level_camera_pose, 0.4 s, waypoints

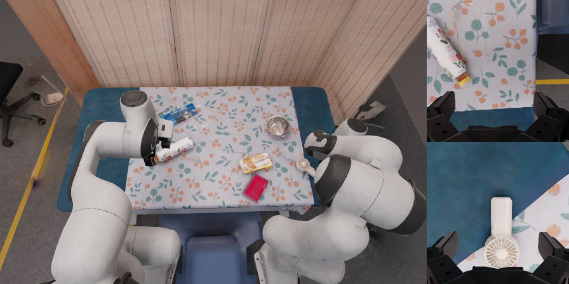R 522 1072 461, 2 100 -2, -64 0 -77, 85. L -202 873 413, -2 100 -1, -4 -1 -100, 85. Camera 1190, 2 88 47, 100 -2 0
R630768365502600498436500423085 L449718353498600499496499400085

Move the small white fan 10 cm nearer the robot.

R629767365500600500437500422085
